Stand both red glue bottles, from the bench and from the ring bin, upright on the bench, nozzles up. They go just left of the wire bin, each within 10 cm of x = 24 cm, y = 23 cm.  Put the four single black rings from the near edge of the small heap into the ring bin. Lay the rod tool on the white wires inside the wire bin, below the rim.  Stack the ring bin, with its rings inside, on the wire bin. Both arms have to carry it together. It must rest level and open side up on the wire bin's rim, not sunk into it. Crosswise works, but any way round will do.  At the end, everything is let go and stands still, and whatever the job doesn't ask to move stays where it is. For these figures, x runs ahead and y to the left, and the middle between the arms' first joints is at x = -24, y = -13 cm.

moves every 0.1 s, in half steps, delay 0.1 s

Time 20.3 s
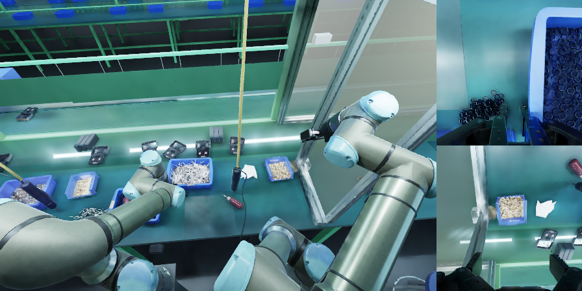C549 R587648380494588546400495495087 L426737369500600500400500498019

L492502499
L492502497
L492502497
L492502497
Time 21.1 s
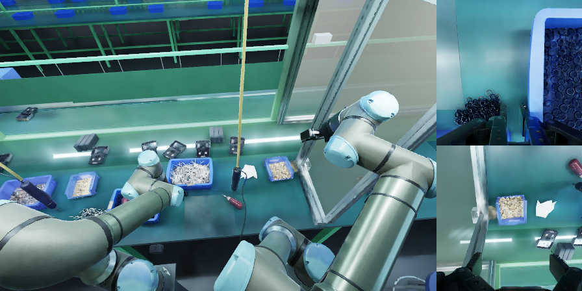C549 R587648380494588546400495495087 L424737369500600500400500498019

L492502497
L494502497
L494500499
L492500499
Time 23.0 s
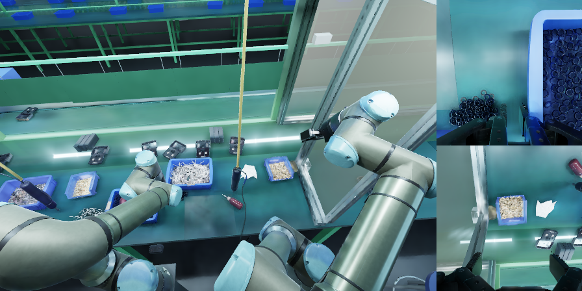C549 R587648380494588546400495495087 L422737369500600500400500498019

L549534478498478500500
L560542473498476500500
L555542474498476500500
L545538479498480500500
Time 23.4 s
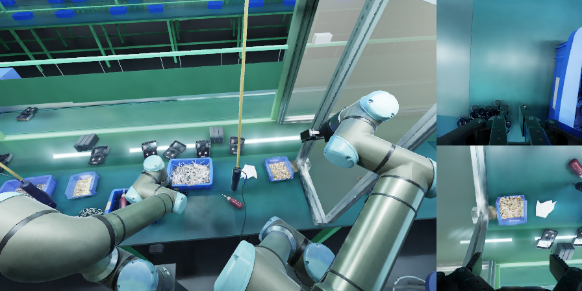C549 R587648380494588546400495495087 L430743365500600499401500484019

L525530489498488500500
L515526492
L504516497
L502508498
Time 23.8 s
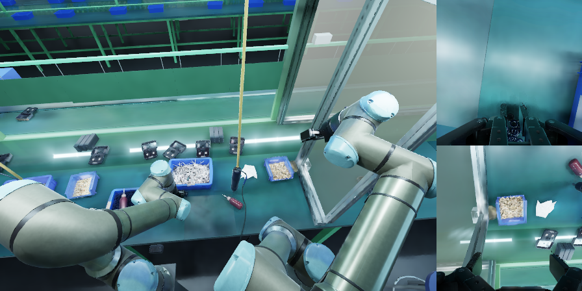C549 R587648380494588546400495495087 L435748363500600498403499477019

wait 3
L502502500
L502504500
hold
L500504498
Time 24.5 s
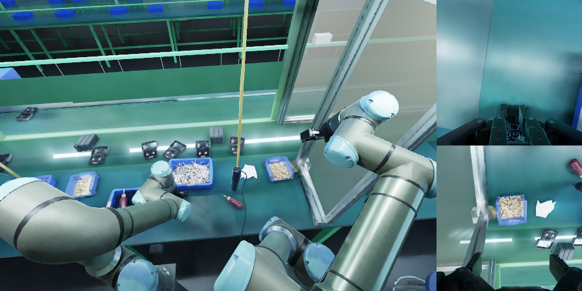C549 R587648380494588546400495495087 L435749363500600498403500477019

L500504498
L500504498
hold
L500502498
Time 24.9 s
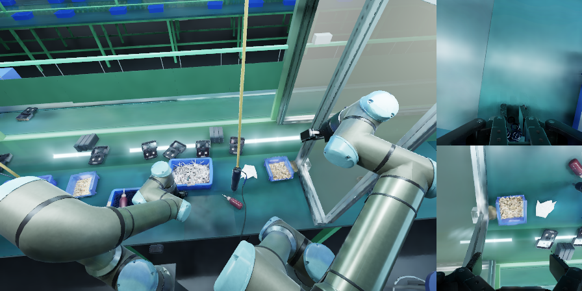C549 R587648380494588546400495495087 L435750363500600498403500477019

L500502500
L500504500
hold
hold
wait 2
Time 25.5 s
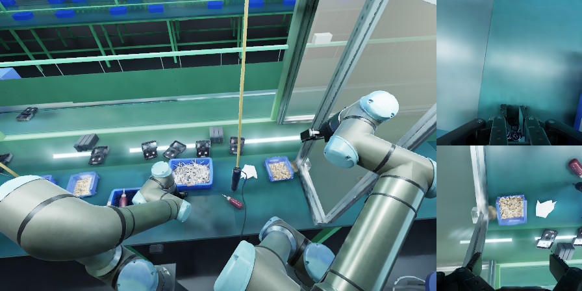C549 R587648380494588546400495495087 L435750363500600498403500477019

L500502500
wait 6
L500500504
L497498508
L497498508
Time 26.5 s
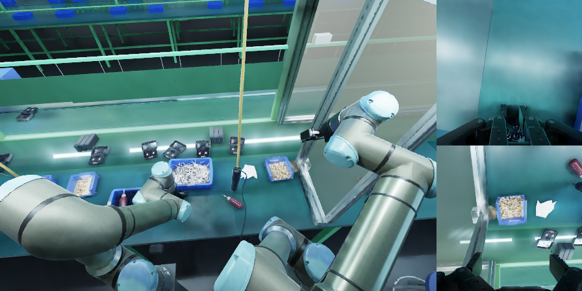C549 R587648380494588546400495495087 L435750363500600498403500477019

L498498504
hold
hold
L500500504502500498481
